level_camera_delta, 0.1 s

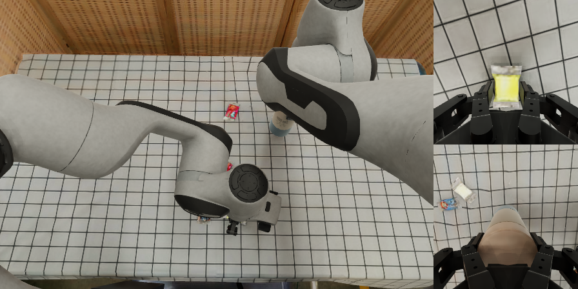R 187 665 371, 1 100 0, -5 0 -100, 60. L 54 835 125, -1 100 -1, -27 -1 -96, 38. Camera 863, 0 93 36, 100 0 0

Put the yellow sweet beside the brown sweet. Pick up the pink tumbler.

R499498500500500501460 L501506501500500500462
